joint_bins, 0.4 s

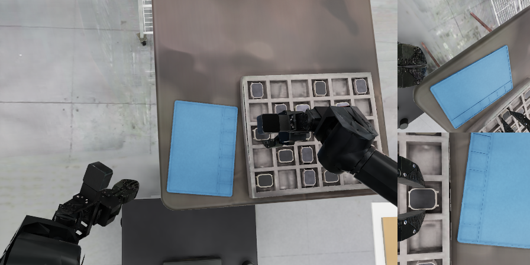R joints -36 -34 69 -81 13 35 53, 392 -153 -121, -1 21 -98, 100 5 0, 39. L joints 28 37 -2 -111 22 44 -32, 250 231 -82, 28 -52 -81, -56 -77 30, 0. Camera 281 190 843, 12 -15 -98, -2 -99 14

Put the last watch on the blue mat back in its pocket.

128 122 127 115 128 135 131 138 128 128 128 128 128 128 128 0
